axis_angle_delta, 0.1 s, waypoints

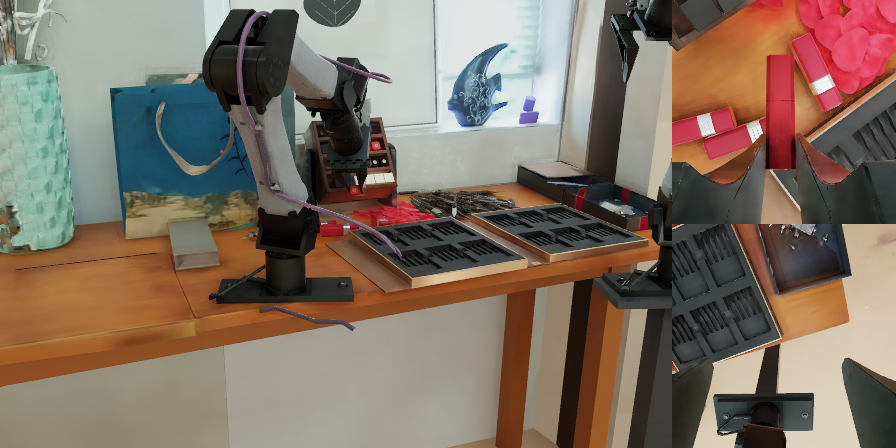R 273 -354 304, 48 0 -87, -2 -100 -1, 87. L 274 184 101, 68 -24 -70, -25 -96 8, 18. Camera -1015 268 444, 95 -3 -31, -4 -100 0

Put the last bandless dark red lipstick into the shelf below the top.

right position: 0.0 0.0 0.0; rotation: -0.19 -0.75 0.64 0.1
left position: 1.2 -1.2 4.5; rotation: 0.18 0.40 0.90 17.9; gripper: 0.5
